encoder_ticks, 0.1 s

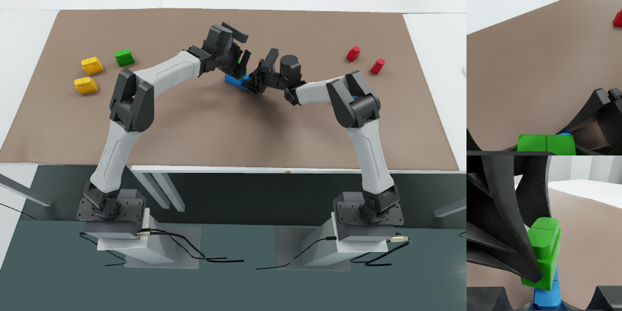R joints 29 142 89 39 -36 -7, 499 -21 24, 41 89 -19, 91 -42 -1, 28. L joints -37 138 119 -17 2 1, 509 16 85, 62 -52 -58, -64 -77 0, 60. Camera -222 18 860, 44 1 -90, 1 -100 0
2380,3659,3064,2489,1642,1966,28,1628,3619,3405,1860,2076,2064,60

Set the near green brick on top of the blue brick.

2380,3659,3064,2489,1642,1966,0,1631,3626,3401,1873,2080,2067,19
